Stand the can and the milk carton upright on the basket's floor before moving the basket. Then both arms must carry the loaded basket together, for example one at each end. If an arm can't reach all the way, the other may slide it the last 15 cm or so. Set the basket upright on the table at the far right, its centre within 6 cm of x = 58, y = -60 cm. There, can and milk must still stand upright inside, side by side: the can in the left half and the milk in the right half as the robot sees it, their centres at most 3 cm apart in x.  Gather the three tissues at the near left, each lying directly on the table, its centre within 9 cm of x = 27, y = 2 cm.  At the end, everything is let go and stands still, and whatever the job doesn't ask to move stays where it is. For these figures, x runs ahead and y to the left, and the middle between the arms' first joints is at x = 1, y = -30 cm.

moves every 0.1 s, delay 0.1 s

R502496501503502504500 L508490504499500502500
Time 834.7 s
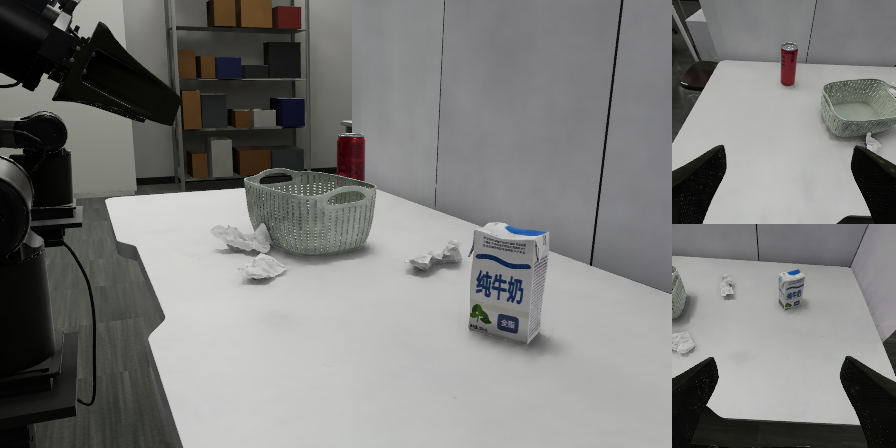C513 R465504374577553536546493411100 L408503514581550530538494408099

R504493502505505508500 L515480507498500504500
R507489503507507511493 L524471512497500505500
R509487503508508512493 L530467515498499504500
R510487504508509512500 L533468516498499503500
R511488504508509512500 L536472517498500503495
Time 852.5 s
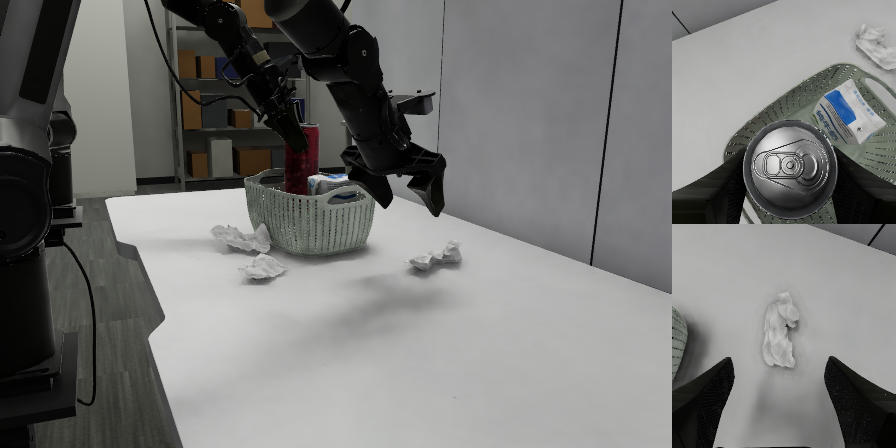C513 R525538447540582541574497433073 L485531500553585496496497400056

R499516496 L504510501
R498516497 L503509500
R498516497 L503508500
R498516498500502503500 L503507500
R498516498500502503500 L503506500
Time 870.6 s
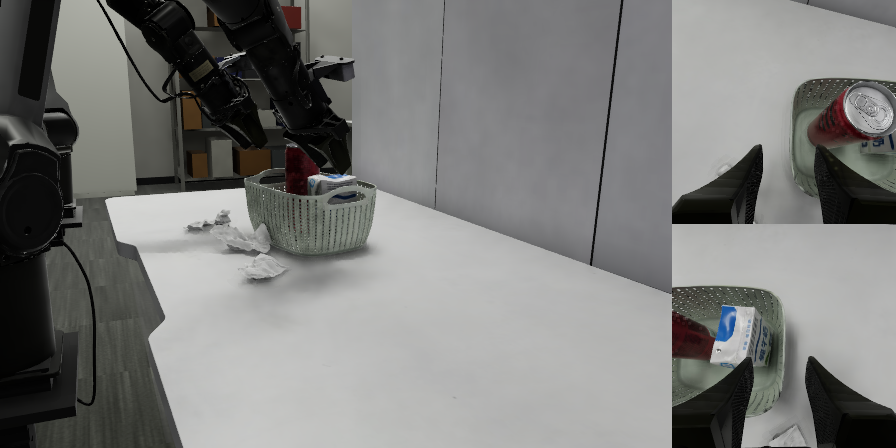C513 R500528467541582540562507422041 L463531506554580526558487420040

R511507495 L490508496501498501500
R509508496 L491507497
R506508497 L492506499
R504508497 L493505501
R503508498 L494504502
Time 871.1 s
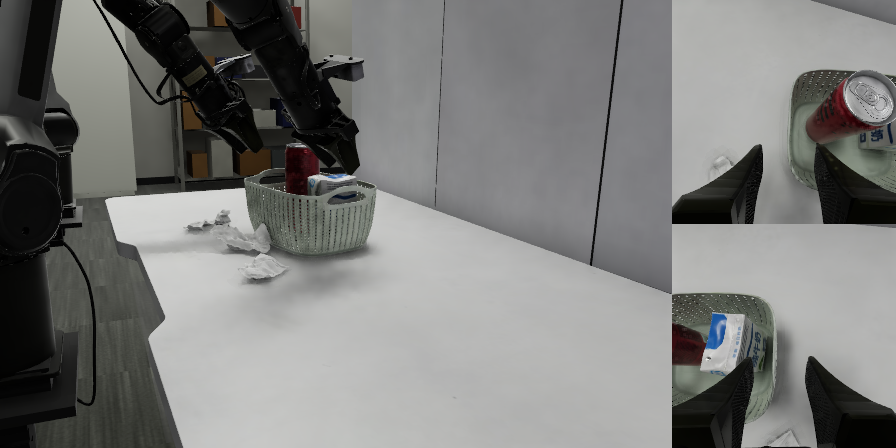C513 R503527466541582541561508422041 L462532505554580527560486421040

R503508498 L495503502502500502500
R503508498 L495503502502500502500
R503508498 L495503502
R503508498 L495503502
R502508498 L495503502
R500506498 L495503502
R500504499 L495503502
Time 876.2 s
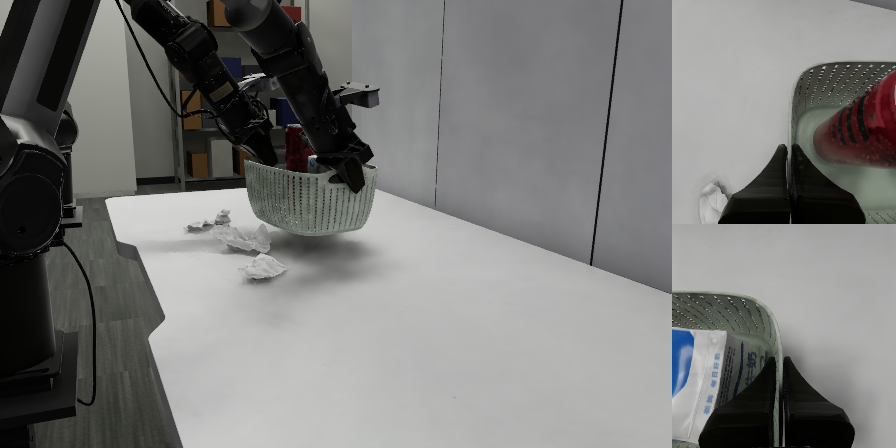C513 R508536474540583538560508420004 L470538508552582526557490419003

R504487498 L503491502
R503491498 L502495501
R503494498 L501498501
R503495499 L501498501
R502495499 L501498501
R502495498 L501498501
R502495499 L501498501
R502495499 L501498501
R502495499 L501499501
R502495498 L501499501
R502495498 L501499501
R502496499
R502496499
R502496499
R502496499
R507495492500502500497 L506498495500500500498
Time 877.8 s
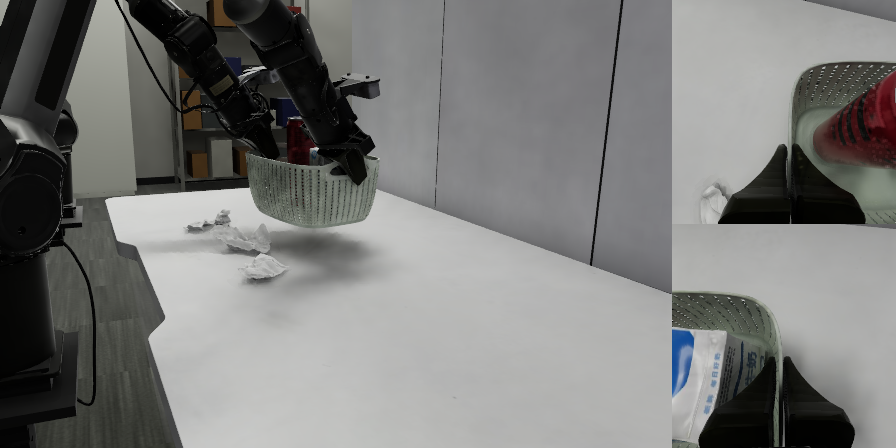C513 R509533474541582539560507420004 L471536508553581527557489419003

R511494485 L512496489
R518493473500504500497 L521495479500502500498
R522496465500505501497 L525497472
R517500470500504502497 L520500476499502501498
R517501470500504502497 L520501475500502502498
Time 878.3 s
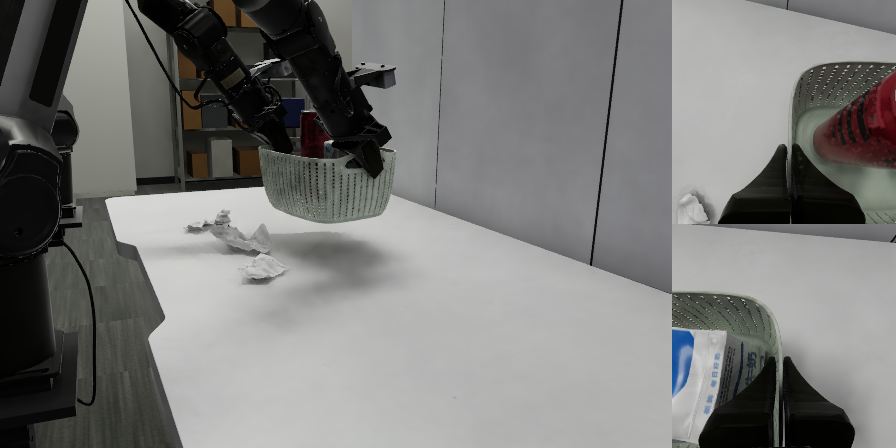C513 R516529465544582537558506419004 L479533501555579525555488417003

R518501468500504502497 L522500474500503502498
R519501467501505502497 L523500473500503502498
R520501465501504502497 L525501472500503502498
R522502464501504502497 L526501470501503501498
R520502467501504501497 L524502473
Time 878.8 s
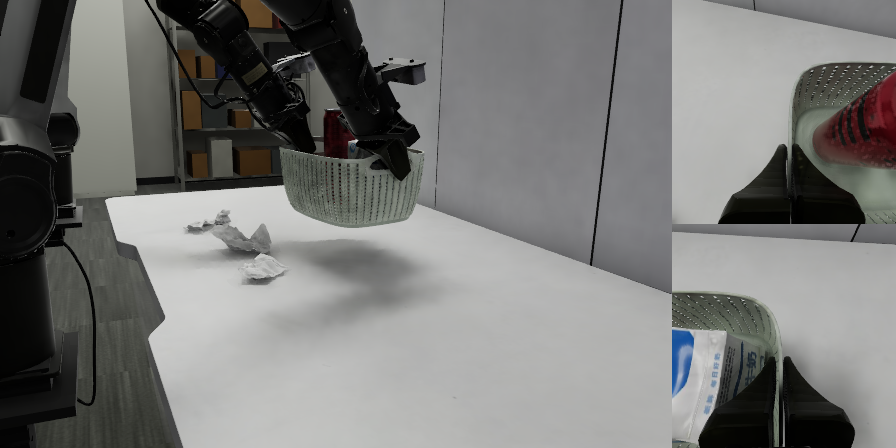C513 R524529452545582535554506416004 L489532489556580522551488415003

R521502467501504501497 L525502472501503501498
R521503466501505502497 L527502472501503501498
R519504468501505502497 L525503474501503502498
R519505467501505502497 L525504473501503501498
R520505466502505502497 L526504472501503501498
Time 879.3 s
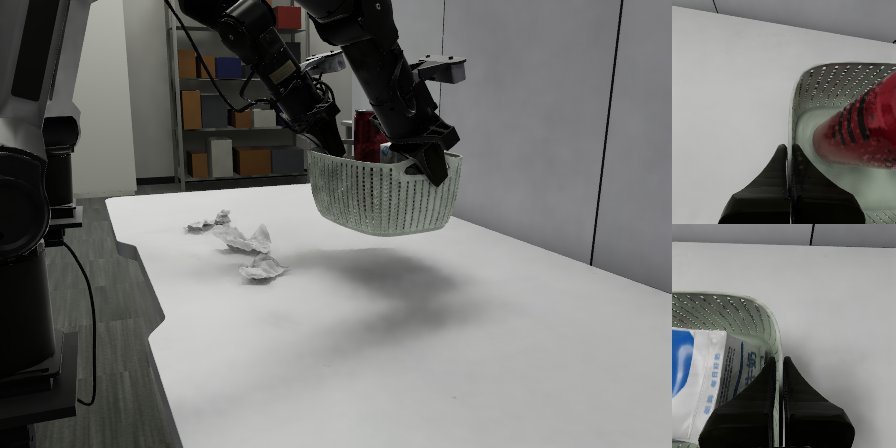C513 R534528438546582532550506414004 L500532477557580519548487413003

R519505468502504501497 L524504474501503501498
R519506467502504501497 L525505473501503501498
R520507467502505501497 L527506473502504501498
R520506469502505500497 L526506475502503500498
R521507469502504500497 L527507475501503500498
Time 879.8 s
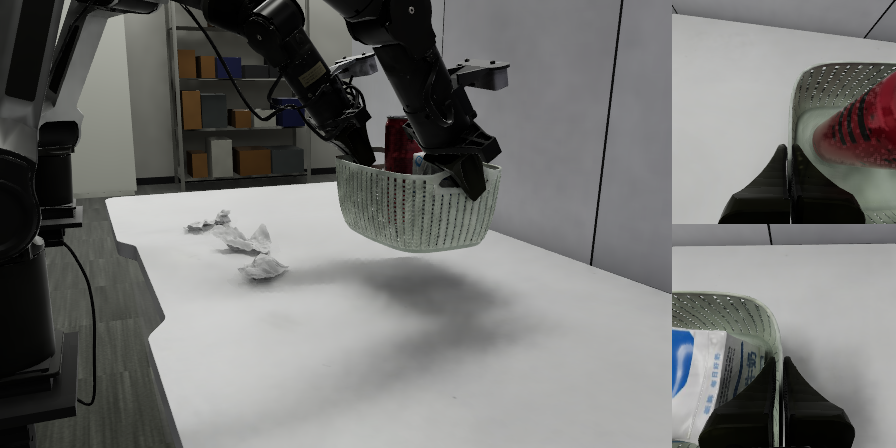C513 R543530424547583530546506411004 L511533464557581516544487411003

R521510469502504500497 L528509474502503500498
R519510474502504501497 L525510479502503500498
R516517479502504500497 L522517483502503500498
R514522483502503500497 L520522486502502500498
R511523489503503500497 L516523492
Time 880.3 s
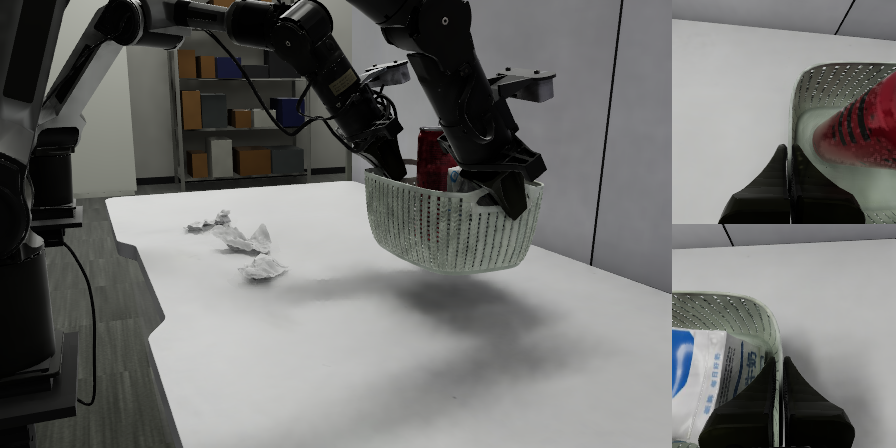C513 R550534412548583528542506410004 L520537453557581514540487409003

R506523495502502500497 L510523497
R502519500 L506520502
R502514502502502499497 L505516504
R503512503502501499497 L505515505
R503511503502501499497 L505515505
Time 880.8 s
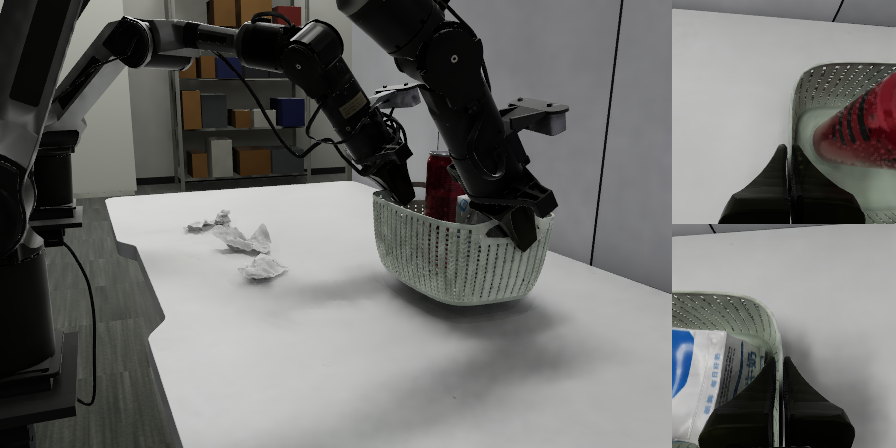C513 R551541410547584528542507410004 L521543451556582514540488409003

R502511503502501499497 L505514505
R502510502502502498497 L505513505
R502508502502502498497 L505511505501501499528
R502505502502502499497 L504509505501501499528
R503503503502502498497 L504507504502502499519
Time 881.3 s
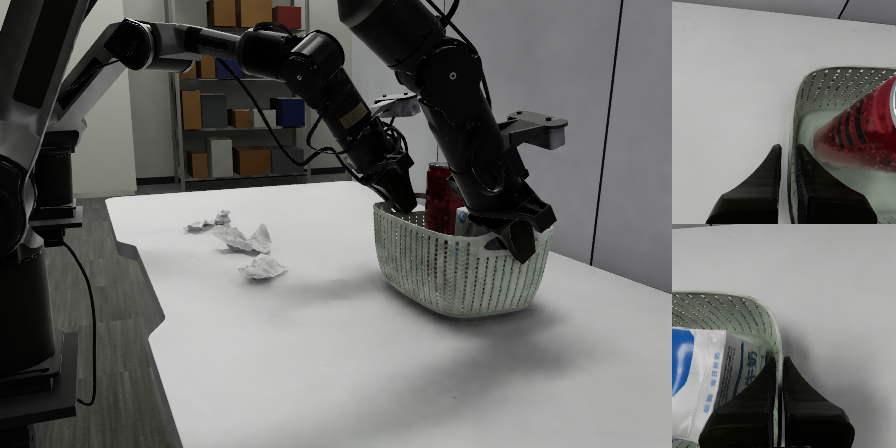C513 R551543410547584528542507409004 L522545454557581516544487411027

R503502503502501498497 L502509499503505500500
R503502503502501498497 L499511493503506501500
R503503503 L499512492503507501500
R503503503502502498497 L499512493503507501500
R503502503 L492500490503507502500
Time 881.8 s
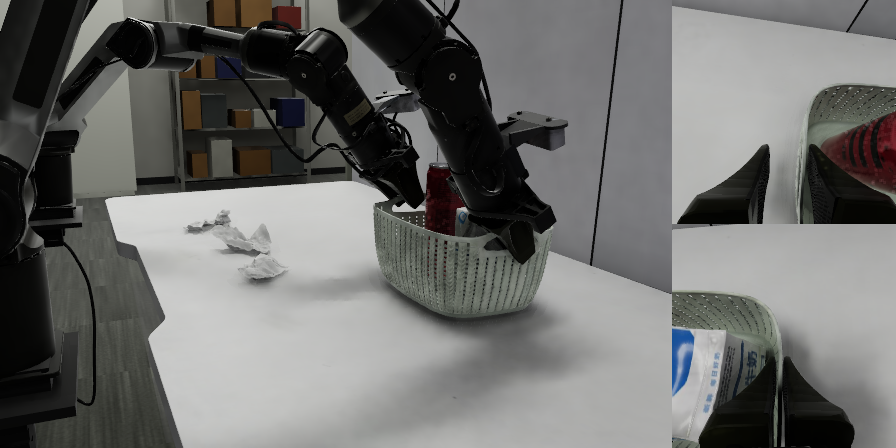C513 R551543410547584528542507409004 L523544455557580517545486412029

R503502503 L485487488503507502500
R503502503 L473483486503511505500
R503502503 L463486483504514508500
R504502503 L462494482504516509500
R510502500 L458508482504520513500
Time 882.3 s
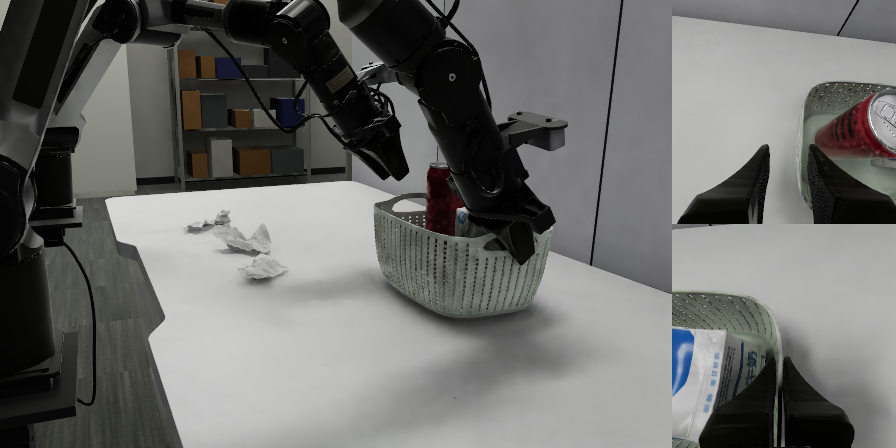C513 R551544410547584528541508409004 L514533454556582514541487410029

R517501497 L455518483504523515500
R516501497 L466521485504520512500
R525501492 L466522483503521512509
R532500488 L462522482503523513509
R527500490 L469519484502520511505
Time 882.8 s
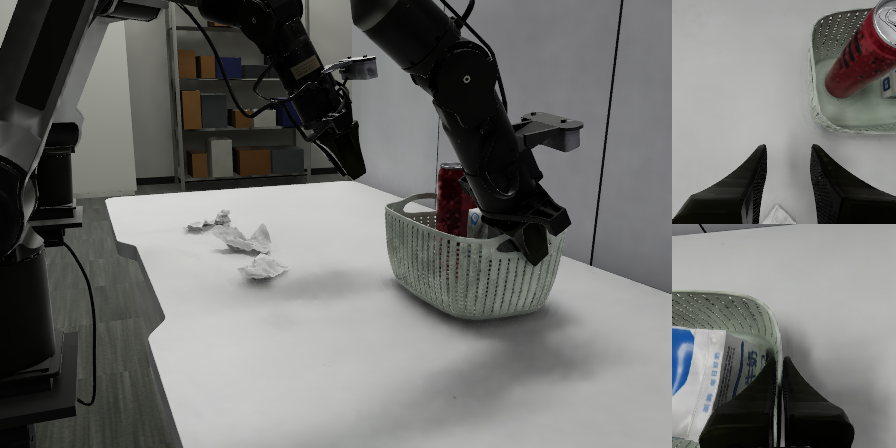C513 R556544408547584529542508409004 L499534452544590507525495403037

R530500487 L466519483502521511523
R534500486 L462521484502522513523
R528500490 L469520486502519511511
R531499488 L465520486502521512522
R532499487 L461521486502521513522
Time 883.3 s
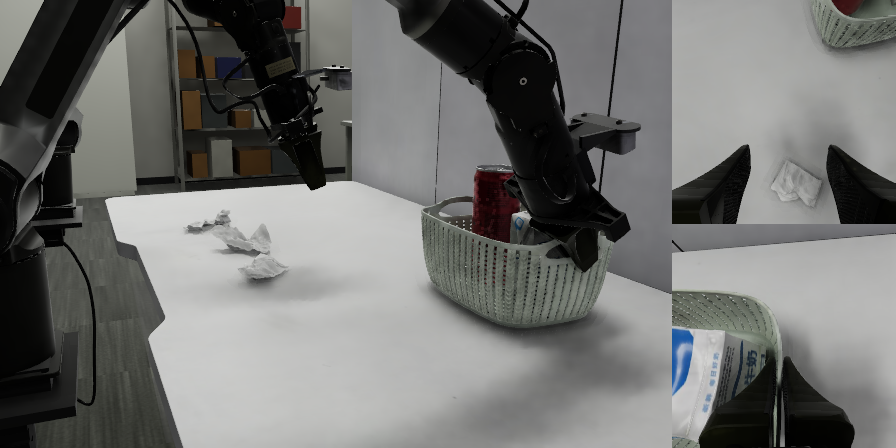C513 R566544403546584529541509409004 L488536450532595500507497400071

R528498490 L465519488503519511511
R526498490501501497497 L467519488502518510518
R523499492501501497497 L470518490502517510518
R522498494501500497497 L472518491502516509509
R519498495501501497497 L474517491502515509500
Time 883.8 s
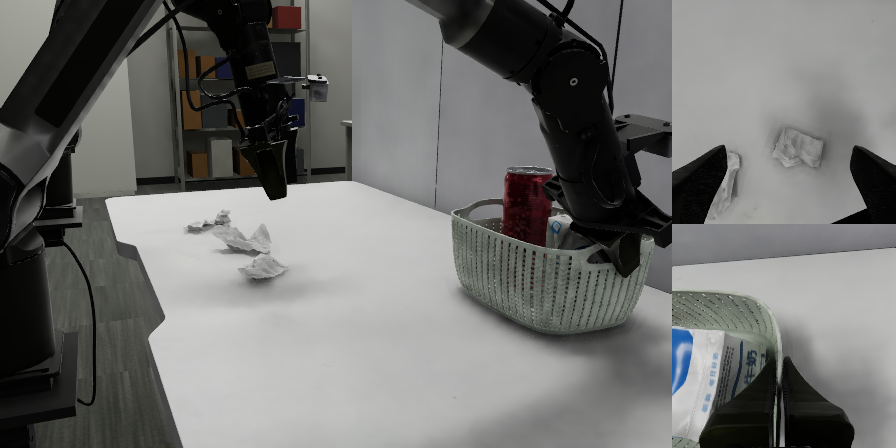C513 R574544399546584529541509409004 L478538448521598497491498400098

R515499496501501497497 L480516492501512506500
R513498497501501497497 L482515493501511506500
R513498497501501497497 L483515494501511505500
R513498497501501497497 L483515493501511505500
R513499496501501496497 L482515493502511505500
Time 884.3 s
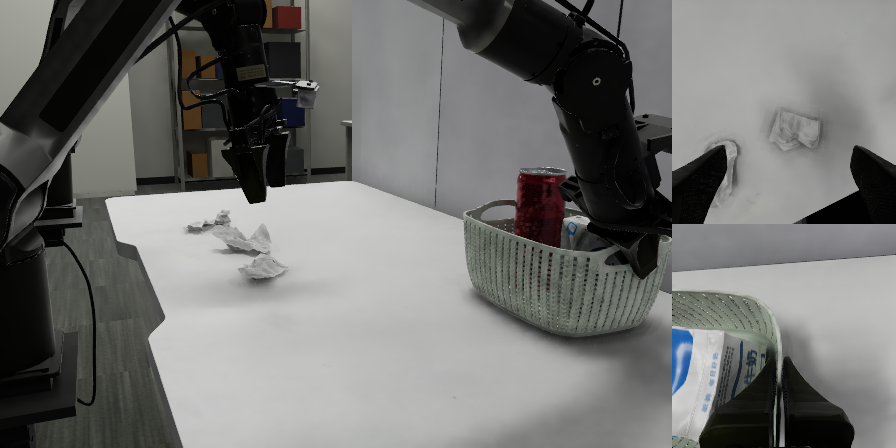C513 R577544398546584529542509409004 L474538448515599495484498401098

R513498496501501496497 L482515493502511506500
R512498497501501496497 L483515494501510506500
R511498498501501496497 L486514495501509505500
R510498499501501496497 L489514495501508503500
R509498499501501496527 L491513495501507502500
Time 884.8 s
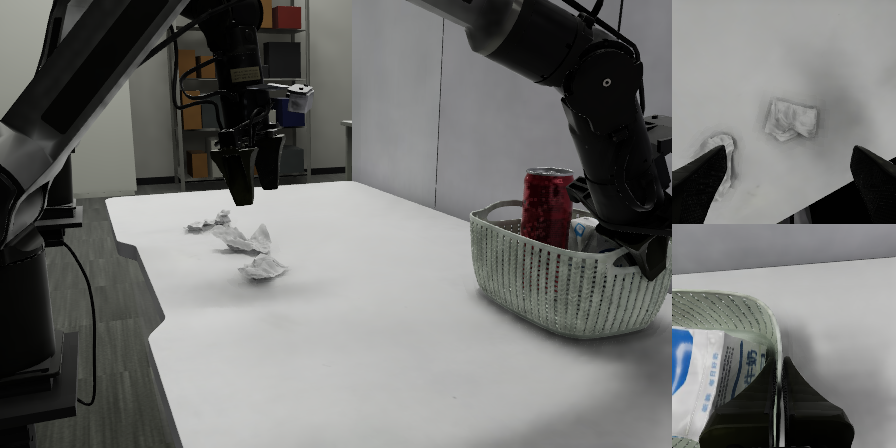C513 R578544397546584529541509409004 L471539447512599495480498402098

R509498499501501496527 L491513495501507502500
R508499500501501497519 L491513495501507502500
R504502502 L492513496501507503500
R502504503 L492513496501506503500
R501506503 L492513496501506502500
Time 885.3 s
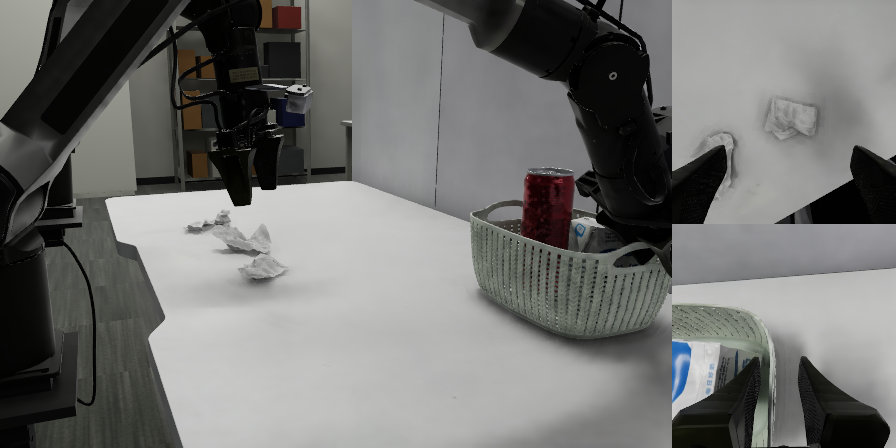C513 R581541396549582529540508409029 L471539447512599495480498402098

R501507503 L493512495501506502500
R501507503 L493513495501506502500
R501506503 L492513496501507502500
R501507503 L493512496501507502500
R500507503 L493512495501507502500
R500508503 L492513496501506502500
R500508503 L493512495501506502500
R500508503 L493512495501506502500
R500508503 L493513496501507502500
R500508503 L493512495501507502500
R500507502 L493512495501507502500
R500507502 L493513495501506502500
R499507501 L493512495501506502500
R499506501 L493512495501506502500
R499506501 L493512495501507502500
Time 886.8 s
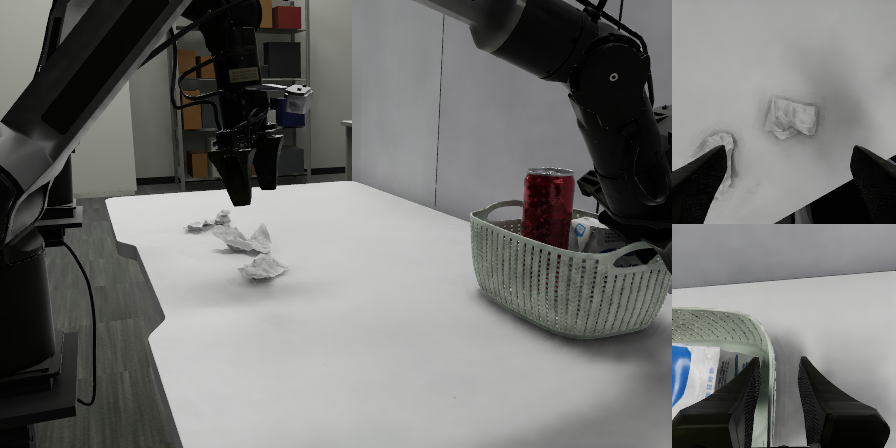C513 R581541396549582529540509409029 L471539447511599495480498402098

R499506501 L493512495501507502500
R499506501 L493512495501507502500
R499506501 L493512495501506502500
R499506501 L493512495501506502500
R499506501 L494512496501505502500
R499505501 L494512498501505502500
R499503500 L494512498501505502500
R499502500 L494512498501504502500
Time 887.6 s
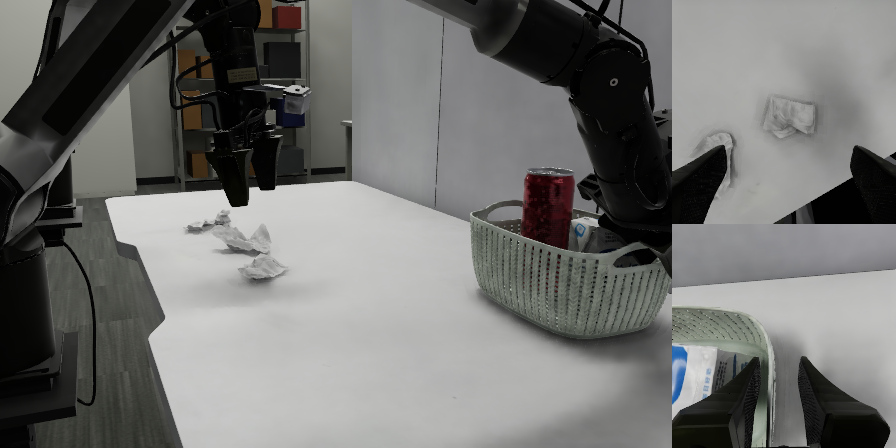C513 R581542396549582530540509409029 L470539447511599496478498402098

L495511498500504502500
L495511497500504502500
L495511497500504502500
L496510498501504501500
L496510498501504501500
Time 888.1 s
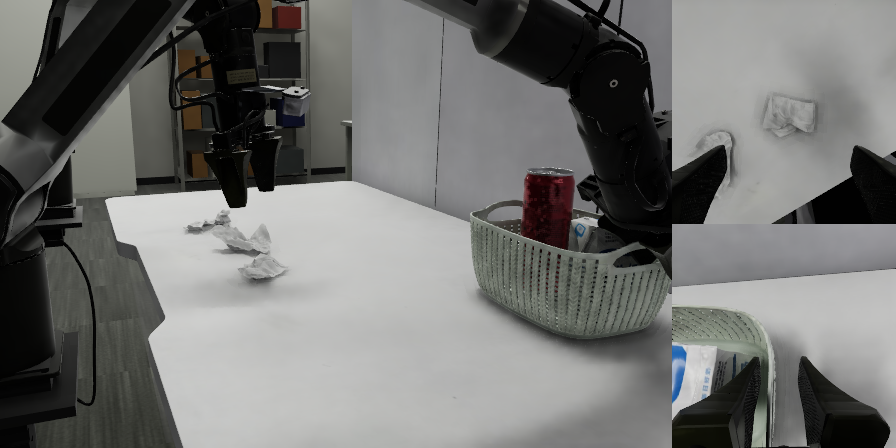C513 R581543396549582529540509409029 L470539447510599495477498403098

L496510498501504501500
L496510497500504502500
L496510497500504502500
R495489497 L498517498501508501500
R490477494 L500525498501513501500
R483465492499499499500 L502536497501515501500
R479456490 L504544497501516501500
R479458489499498498500 L503546497501514501500
R474464488499497498500 L502543498500511501500
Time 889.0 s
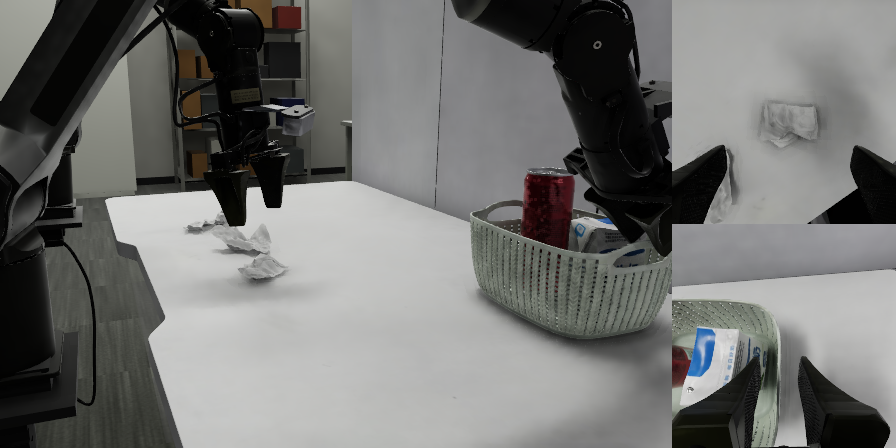C513 R575532395549582530541509409029 L471548447510599495464499407098

R469468487499496497500 L501540498500507501500
R467470488499496497500 L501537498500505501500
R466470489499496496500 L500532498500504501500
R467469489499496494500 L499529498500503502500
R467470489500496494500 L498526499500503502500
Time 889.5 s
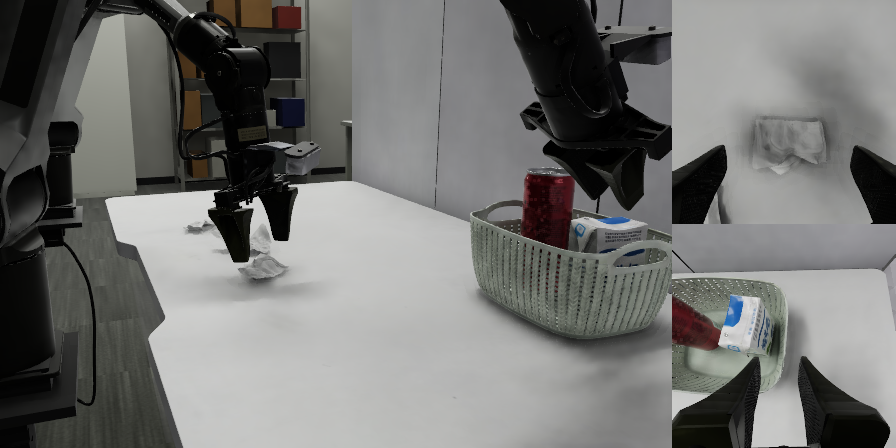C513 R561522390550581531546506412029 L473558446510599494460499408098

R467470489500495494500 L497522499500503501500
R467470489500495494500 L497519499500503501500
R467471489499495494500 L496518499500503501500
R466472489499495495500 L495519499500503501500
R464472490499495495500 L495519499500503501500
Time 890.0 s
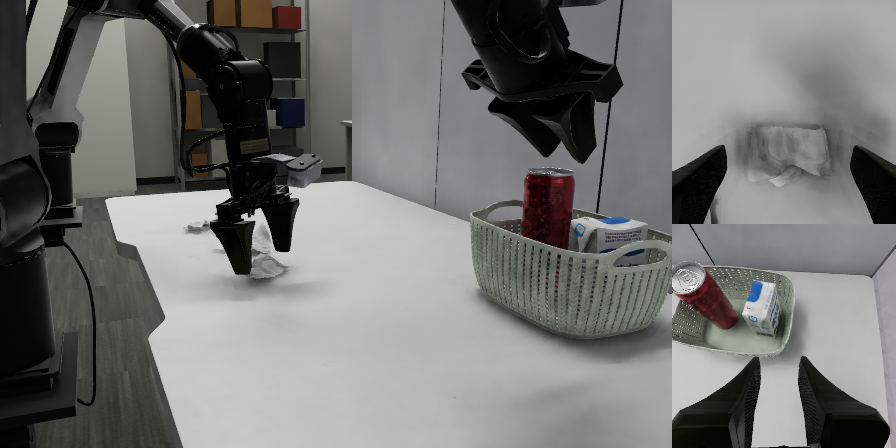C513 R548511386555577534552501415029 L473561446510599494460498408098

R469477492500496497500 L495518499501503501500
R470479493500496497500 L495518499501503501500
R471480493500496497500 L494519499501503502500
R478485495500497498500 L494519499500503501500
R487491498 L494519498500503501500
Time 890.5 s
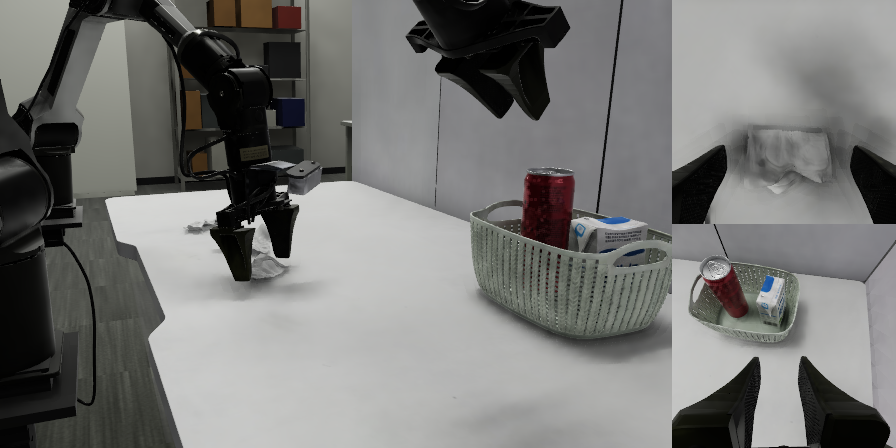C513 R537502382557574536556497417029 L473563446509599494460498408098

R494496500 L494518498501503501500
R496498501 L494518498501503501500
R496497501 L494516499501503501495
R496497501 L494514498500504501495
R496497501 L494514498501504501494
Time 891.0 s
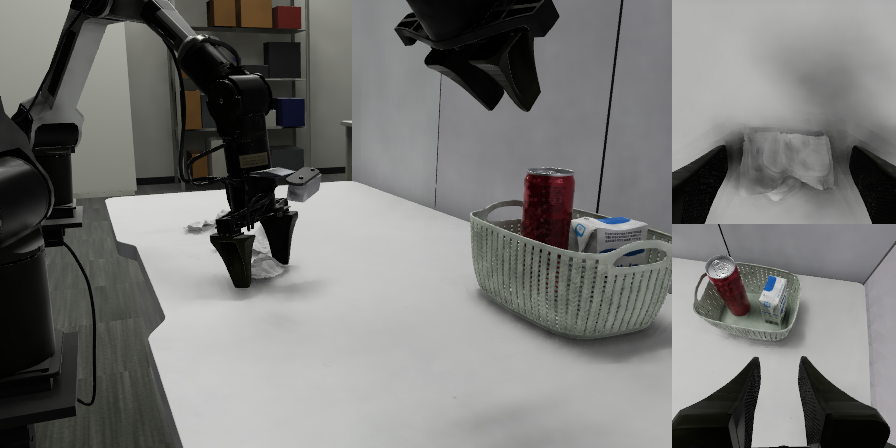C513 R536502382557574536556497417029 L473565446509599494461498408094

R496497501 L494513499501504501494
R496497501 L494513499501504501494
R497498501 L494513499501504502494
L494513499501504502494
L494513500501504501494
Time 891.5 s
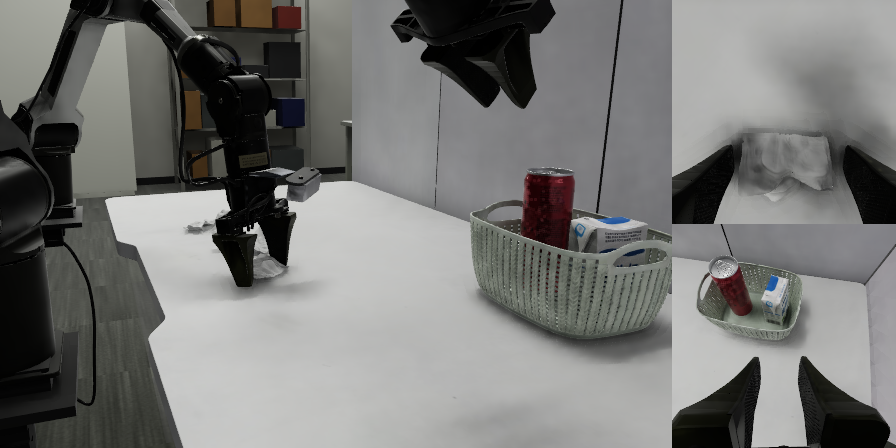C513 R535501382557574537557497418029 L473565446510599493461498408084

L494513500501503501494
L494514500501503501494
L494514500501504502494
L494513500501504502494
L494513500501504502494
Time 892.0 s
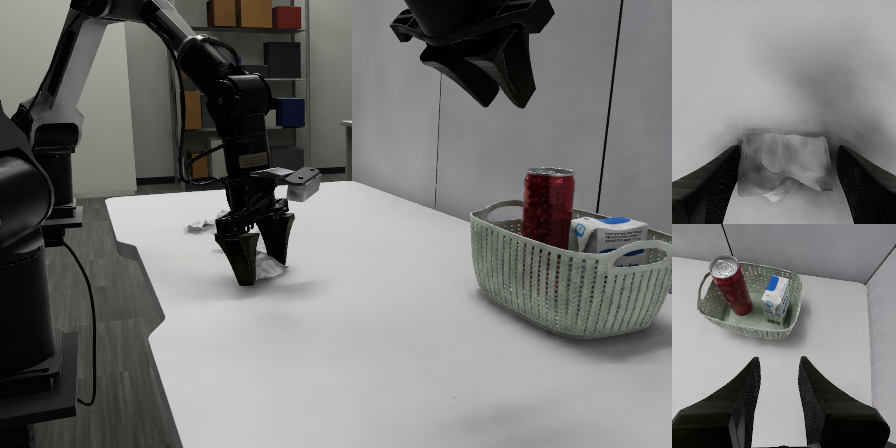C513 R535501382557574537557498418029 L473565445510599493461498408074

L494514500501503502494
L494514501501503501494
L494513501501504501494
L494513501501504502494
L494514501501504502495
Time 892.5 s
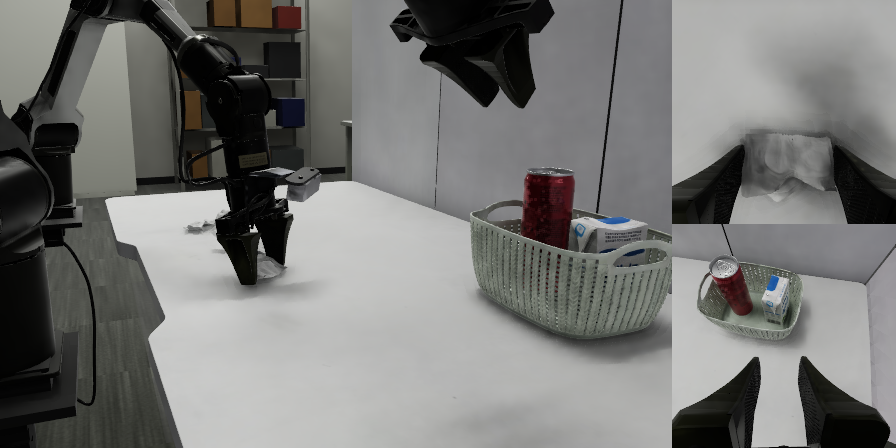C513 R535501382557574537557498418029 L473565445510599493461497408068

L494514501501503502507
L494504501501503502500
L494494501501503502500
L494486501501503502500
L495481500501504501500
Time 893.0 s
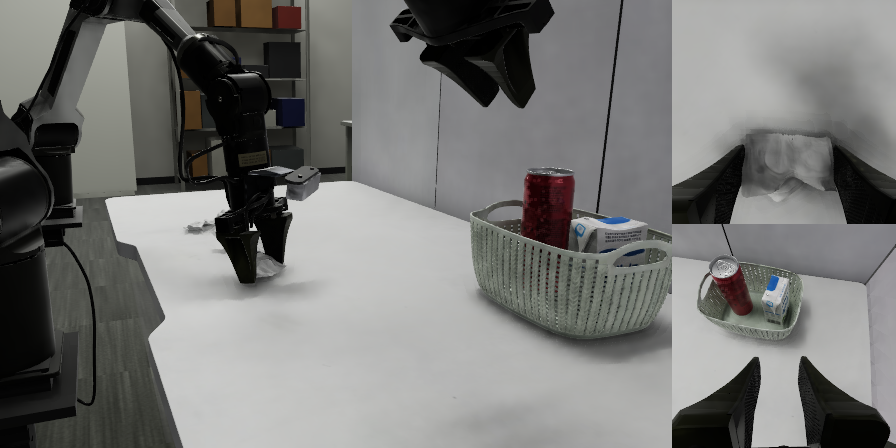C513 R535501382557574537557498418029 L472563446509599494461498408068

L497481498500504500500
L497486497500504500500
L497490497500504500500
L497493496500504500500
L497494496500504500500
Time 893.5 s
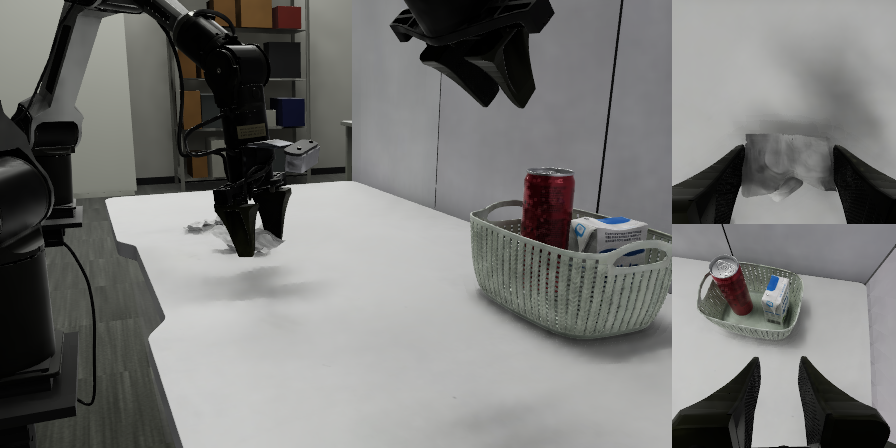C513 R535501382557574537557498418029 L472555447509599494461498408068

L497495496500504500500
L497495496500504500500
L498494496500504500500
L498497495500504500500
L498500495500504500500
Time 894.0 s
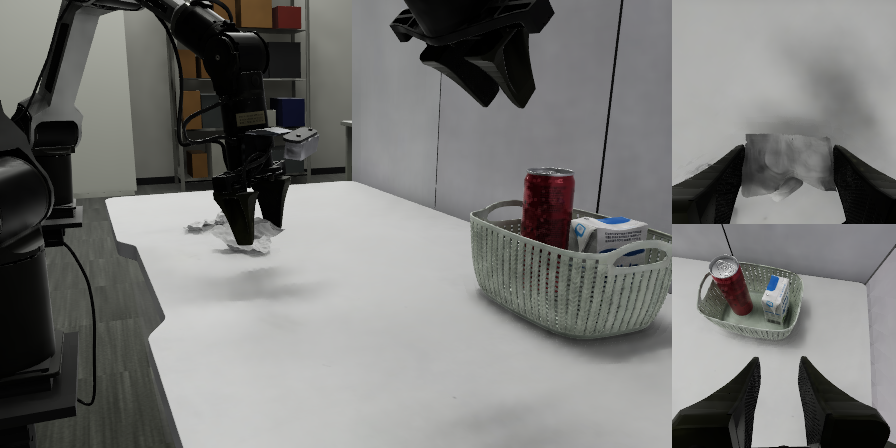C513 R535501382557574537557498418029 L472551447509599495461499408068

L498503496500504500500
L498504496499504500500
L498504496499504500500
L498504496500504500500
L497505497500503501500
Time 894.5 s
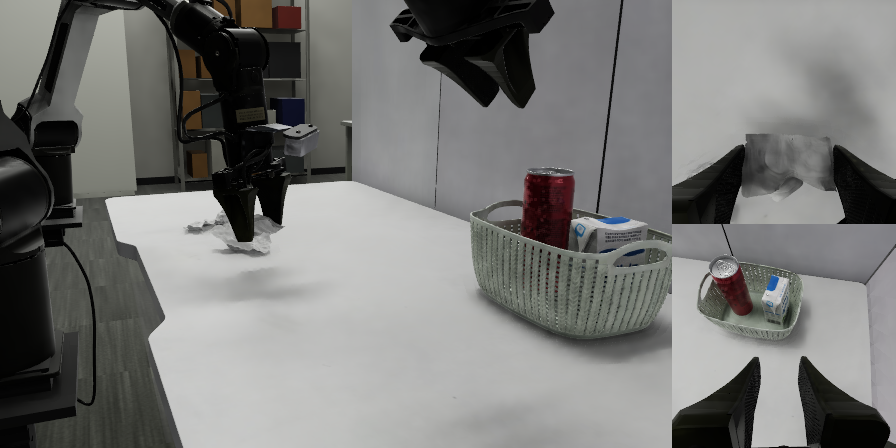C513 R535501382557574537557498418029 L472551446509599494461498408068

L497505497500503501500
L498504496500504500500
L498505496500504500500
L498505496500504500500
L498505496500504500500
L498505496499504500500
L498505496499504500500
L497504497
L497505497
L497505498
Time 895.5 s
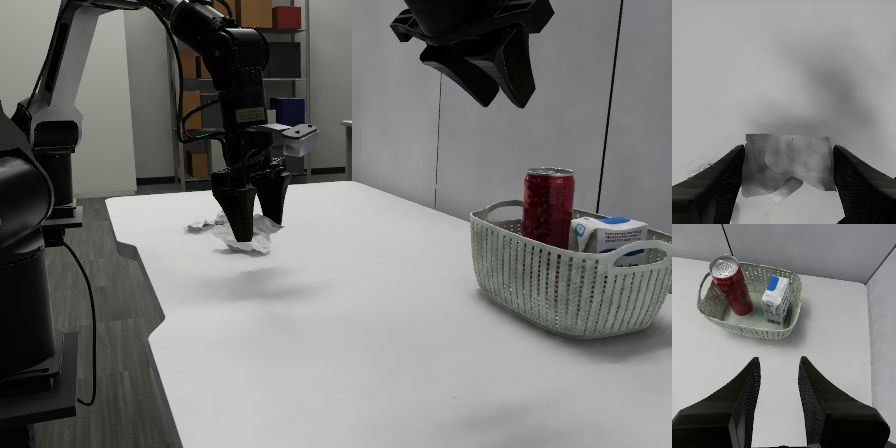C513 R535501382557574537557498418029 L472551446509599494459498409068

L497505497
L497505497
L498505498
L498505498
L497504497
L497504497
L498505498
L498505498
L498504498
L491502510500500501500
L483499522500498501500
L479497533500496501500
L479497537500495500500
L479497539499494500500
L485499528499496500500
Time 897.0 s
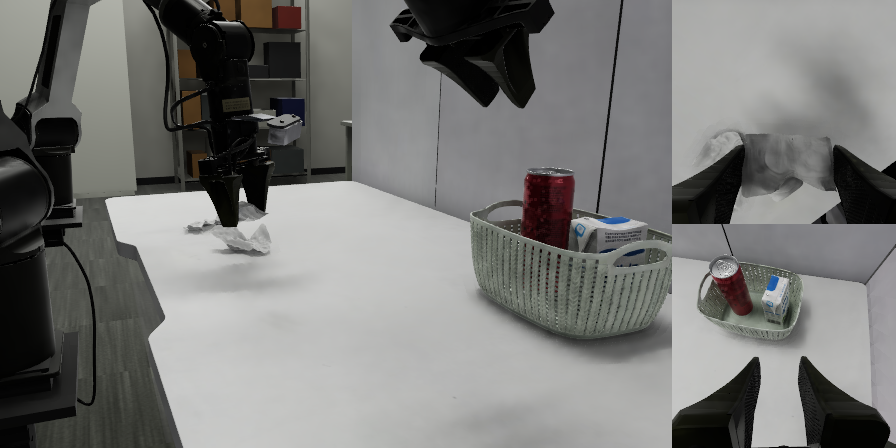C513 R535501382557574537557498418029 L464547458508600495465498406068

L485500527499497500500
L483500529500497500500
L479500536500496500500
L484501527500497500500
L484502528500497500500
